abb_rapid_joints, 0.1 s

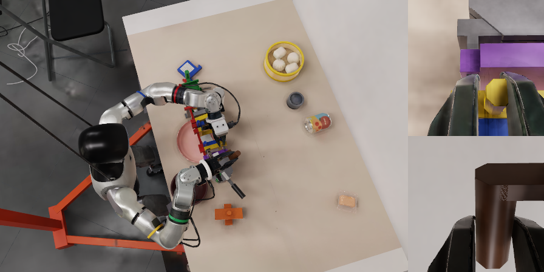R joints -82 -66 36 -19 -63 -32 55, 383 -87 310, 95 24 -18, -24 97 6, 17. L joints -89 40 -59 37 -42 25 -69, 371 1 171, 4 -75 -66, -100 -6 0, 12. Camera 224 -340 1413, 7 29 -95, 97 -24 0
T_ROB_R: MoveAbsJ [-82.0,-66.5,36.4,-19.4,-63.1,-32.0,55.4], vmax, fine, tool0;
T_ROB_R: g_MoveTo 17.5;
T_ROB_L: MoveAbsJ [-89.2,40.4,-58.7,36.9,-42.1,25.1,-68.7], vmax, fine, tool0;
T_ROB_L: g_MoveTo 11.6;

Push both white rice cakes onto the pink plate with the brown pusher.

T_ROB_R: g_MoveTo 0.0;
T_ROB_L: MoveAbsJ [-87.6,45.1,-58.5,35.7,-42.1,22.7,-71.9], vmax, fine, tool0;
T_ROB_L: g_MoveTo 0.0;
